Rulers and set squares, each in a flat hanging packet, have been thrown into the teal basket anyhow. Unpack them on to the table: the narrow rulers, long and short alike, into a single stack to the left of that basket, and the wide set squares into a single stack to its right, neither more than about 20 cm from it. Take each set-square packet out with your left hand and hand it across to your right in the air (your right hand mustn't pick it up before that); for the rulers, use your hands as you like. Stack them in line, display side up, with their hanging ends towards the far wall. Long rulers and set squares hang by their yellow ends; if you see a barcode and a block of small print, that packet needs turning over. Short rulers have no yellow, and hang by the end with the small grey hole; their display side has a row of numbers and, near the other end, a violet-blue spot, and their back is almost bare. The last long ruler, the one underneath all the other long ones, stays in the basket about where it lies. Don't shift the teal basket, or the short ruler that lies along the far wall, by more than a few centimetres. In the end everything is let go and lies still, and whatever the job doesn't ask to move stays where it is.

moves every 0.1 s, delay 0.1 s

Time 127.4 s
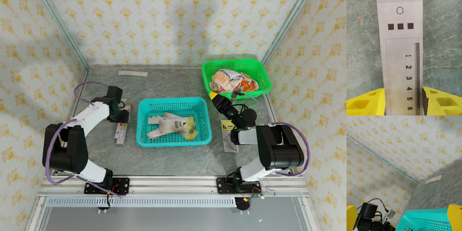C560 R545659370433482572530582548093 L433701360498596527600504495034

L501510512503500496500
L501510512503500496500
L501511511502500496500
L501511509502500496500
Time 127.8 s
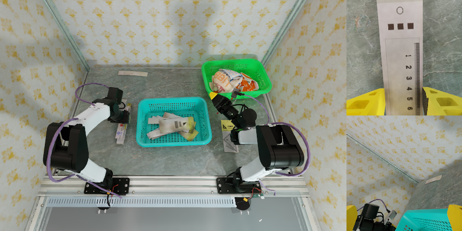C560 R545659370433482572530582548093 L433704361498596528600503495034

L501511510502500496500
L501508510502500496500
L501506510502500497500
L500505509502500497500
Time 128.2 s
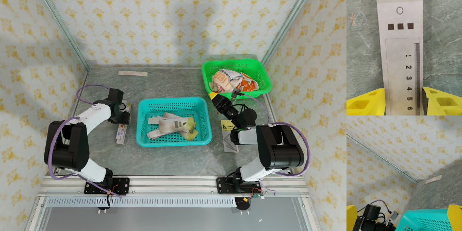C560 R545659370433482572530582548093 L433705361498596528600503495034

L500504509502500497500
L500504509502500497500
L500504508502500497500
L501503507502500497500
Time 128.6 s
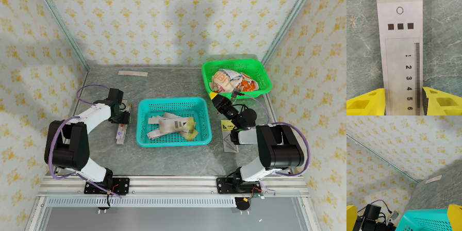C560 R545659370433482572530582548093 L433706361499596529600503495034

L502502505502500497500
L502501503
hold
hold
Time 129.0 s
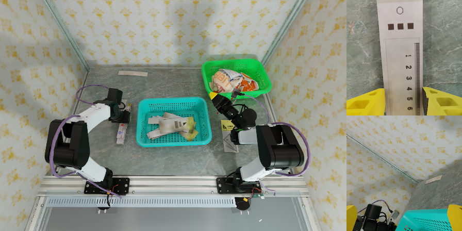C560 R545659370433482572530582548093 L434707363501595530600500495034

hold
hold
hold
L499500499499500501519
L499500499499500501519
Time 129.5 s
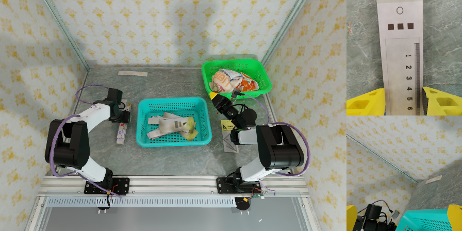C560 R545659370433482572530582548093 L434707363502595531600500495037

L499500500499500501513
hold
hold
L499498500
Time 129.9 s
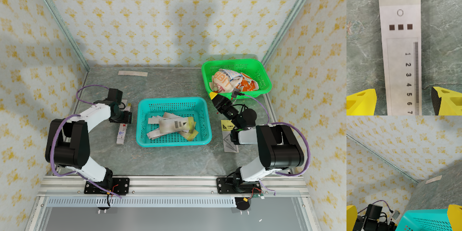C560 R545659370433482572530582548093 L434707363502595530600500495053

L499498500
L499498500
L499494500
L500491500500501500500
L500485500
L500480501501502500500
L500474501501503500500
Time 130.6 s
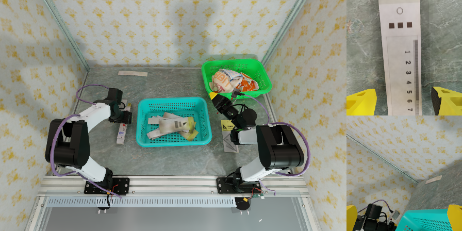C560 R545659370433482572530582548093 L434706363502596529600500494053

L500470501502504500500
L500462500502506499540
L501457499502507498540
L504449497501512497521
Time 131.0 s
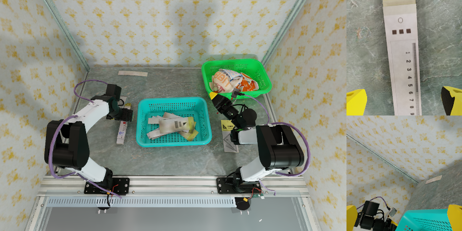C560 R545659370433482572530582548093 L433700364502596528600501490082

L508443495500516496500
L515445491499521495500
L520449487498524494500
L528462481497526494500
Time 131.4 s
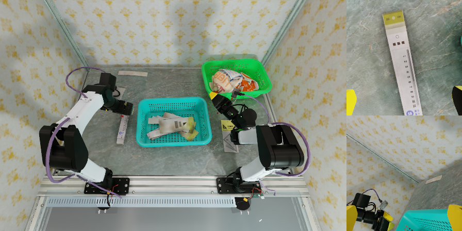C560 R545659370433482572530582548093 L435685366507595530597500476092

L535471479497528494500
L543483478497528495500
L552488479498529495500
L540491484498521496500
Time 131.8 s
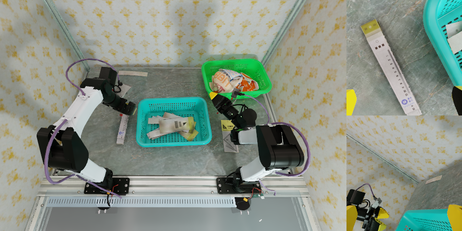C560 R545659370433482572530582548093 L443678363517595525588497453092

L539494487499519496500
L540498489499518497500
L539501490499516497500
L543502490498517497500
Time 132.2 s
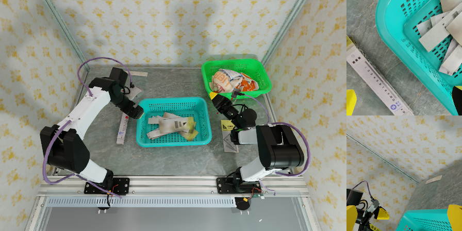C560 R545659370433482572530582548093 L454677360522595520578496437092

L544501492499517498500
L541500493499516498500
L543500492500517499500
L544500493500517499500
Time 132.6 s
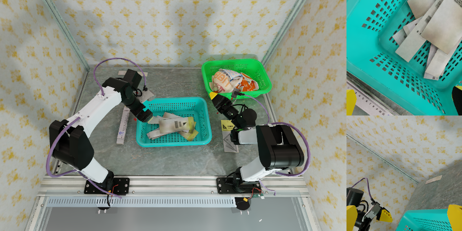C560 R545659370433482572530582548093 L465679358524596515566495425092

L539499494500515499500
L541498494500517500500
L542497494500518501500
L537496494500516501500
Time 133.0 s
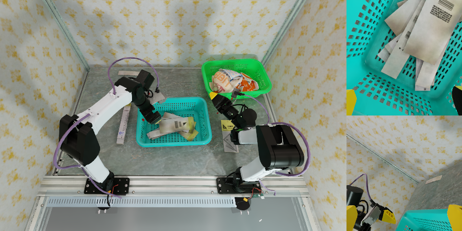C560 R545659370433482572530582548093 L477680358526596512554496416092

L537494491500517503500
L536493490499517504500
L530492492500515504500
L527493490499515504500
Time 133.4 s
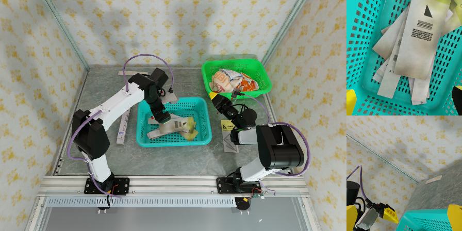C560 R545659370433482572530582548093 L491678358527596510539499408092

L520494489499513505500
L521493491499513505500
L519494490499512505500
L512497490498509504500
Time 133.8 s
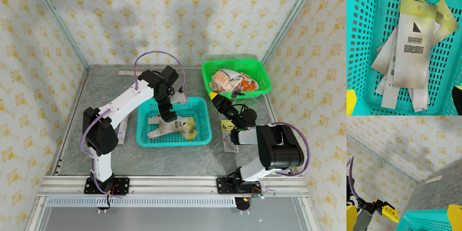C560 R545659370433482572530582548093 L499675358526596508526501404092

L508498489497507504500
L507498490497506504500
L509497490498506503500
L509498490498506503500
